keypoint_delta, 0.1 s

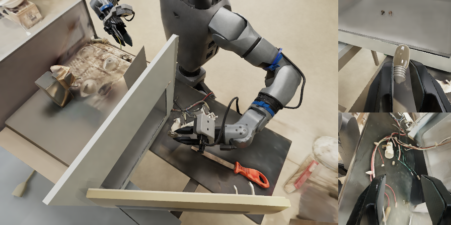R -150 480 527, 58 38 -72, -41 -64 -66, 40. L 27 497 181, -94 32 12, 13 2 99, 17. Camera 581, 1 89 46, 100 -1 0

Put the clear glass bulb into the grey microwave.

R500500500502503503498497497 L439507484495506455505508484
